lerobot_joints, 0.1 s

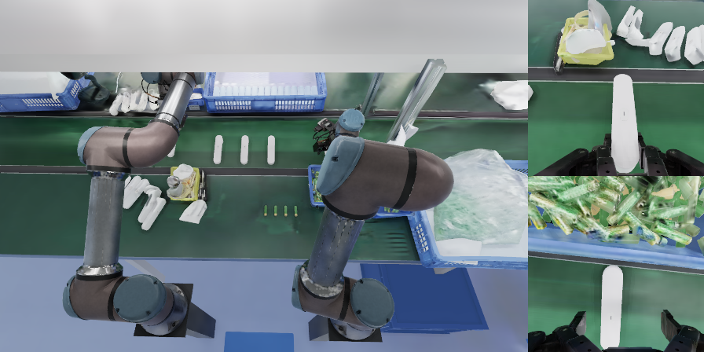R joints 76 -70 117 -155 -83 -18, 613 -284 70, 33 4 -94, -11 99 0, 88. L joints 87 -29 34 -63 -91 -2, 709 399 65, -53 0 -85, 0 100 1, 31. Camera -127 -37 1010, 54 2 -84, 2 -100 -1
{"right_j1.pos": 76.3, "right_j2.pos": -70.4, "right_j3.pos": 116.9, "right_j4.pos": -154.5, "right_j5.pos": -83.3, "right_j6.pos": -18.4, "right_grip.pos": 100, "left_j1.pos": 87.4, "left_j2.pos": -29.1, "left_j3.pos": 34.4, "left_j4.pos": -62.7, "left_j5.pos": -91.2, "left_j6.pos": -1.9, "left_grip.pos": 35}

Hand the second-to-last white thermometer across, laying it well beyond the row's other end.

{"right_j1.pos": 74.9, "right_j2.pos": -69.5, "right_j3.pos": 116.1, "right_j4.pos": -154.9, "right_j5.pos": -83.6, "right_j6.pos": -17.2, "right_grip.pos": 100, "left_j1.pos": 87.4, "left_j2.pos": -29.1, "left_j3.pos": 34.4, "left_j4.pos": -62.7, "left_j5.pos": -91.2, "left_j6.pos": -1.9, "left_grip.pos": 0}
